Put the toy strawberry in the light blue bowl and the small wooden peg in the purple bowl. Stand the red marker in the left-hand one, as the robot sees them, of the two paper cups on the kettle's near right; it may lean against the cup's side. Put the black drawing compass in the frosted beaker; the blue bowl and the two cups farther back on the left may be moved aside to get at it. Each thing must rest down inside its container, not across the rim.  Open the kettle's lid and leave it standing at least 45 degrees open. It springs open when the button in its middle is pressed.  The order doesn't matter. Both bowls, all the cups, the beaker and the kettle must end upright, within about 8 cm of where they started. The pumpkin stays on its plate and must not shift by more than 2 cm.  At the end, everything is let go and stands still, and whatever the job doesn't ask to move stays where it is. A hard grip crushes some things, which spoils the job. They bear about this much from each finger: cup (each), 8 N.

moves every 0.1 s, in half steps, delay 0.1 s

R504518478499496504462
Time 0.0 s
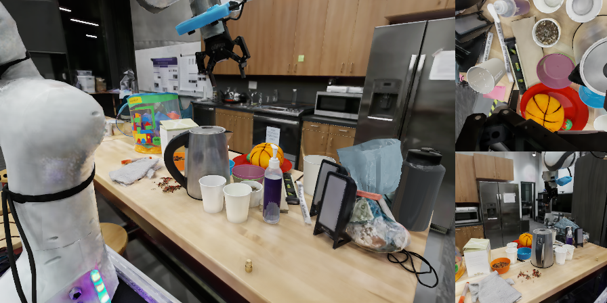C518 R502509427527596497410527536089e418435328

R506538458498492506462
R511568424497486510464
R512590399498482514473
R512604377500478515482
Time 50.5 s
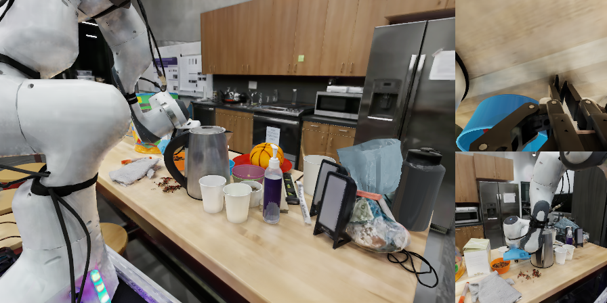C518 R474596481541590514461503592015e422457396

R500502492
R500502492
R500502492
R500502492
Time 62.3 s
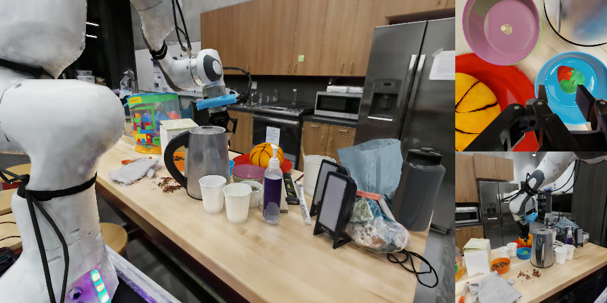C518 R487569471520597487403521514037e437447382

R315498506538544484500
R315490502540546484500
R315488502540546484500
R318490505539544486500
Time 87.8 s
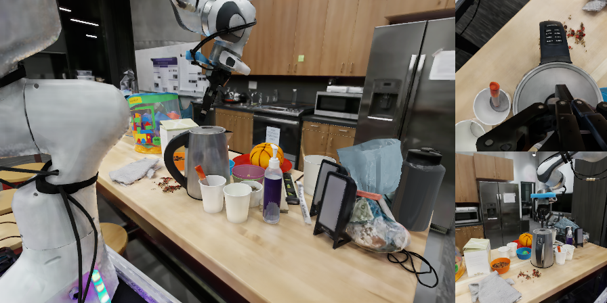C518 R479536438461592498498502600000e450437338

R501512504
R499508502
R498504501
hold
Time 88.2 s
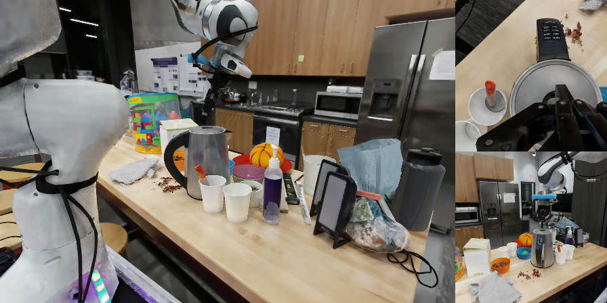C518 R479537438460592500498499600000e450437338

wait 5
R499504502
R499510502
R500514500
R500520500
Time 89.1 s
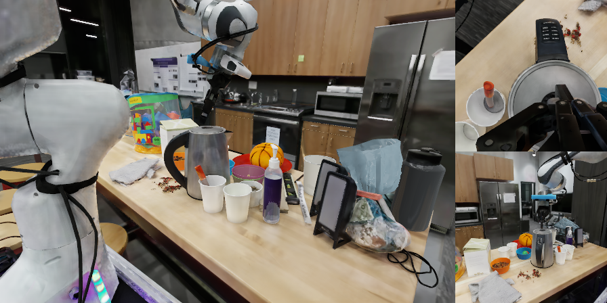C518 R479538438460592500498499600000e450437338

R501522498
R502518499
R504518499
R505520497
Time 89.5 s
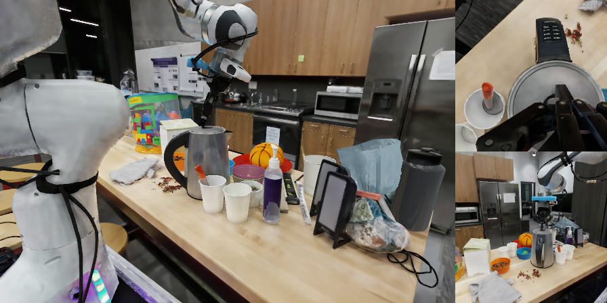C518 R478540438459591501498498600000e450437339

R505520497
R507524496
R500500500500500500500
hold
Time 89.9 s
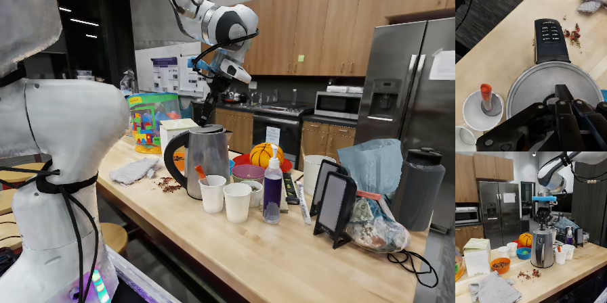C518 R478540439458591502499498600001e450437339

R501500498
R501500496
R503504497
R507470496
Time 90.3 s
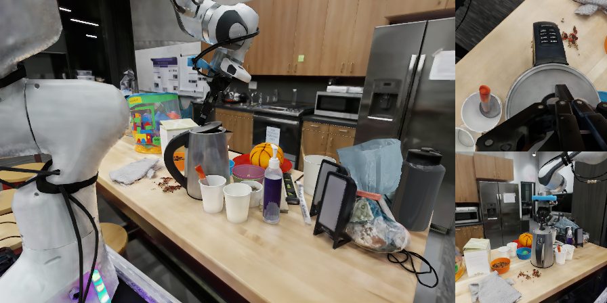C518 R478539439458591503499497600001e451437338

R512436495
R518394495497500497540
R524362490496502499540
R524350488496502499540
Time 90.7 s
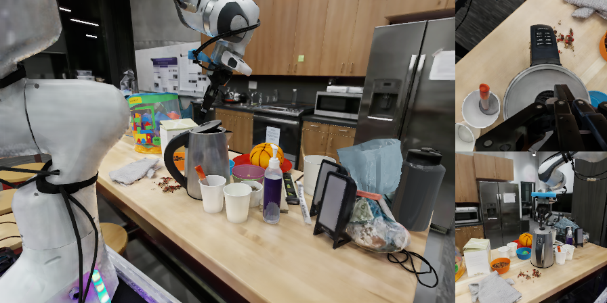C518 R479529440458591503497495600011e451437336

R525354484494504498540
R518398482493504496540
R511440482491504495540
R505474483491502495540e487496501
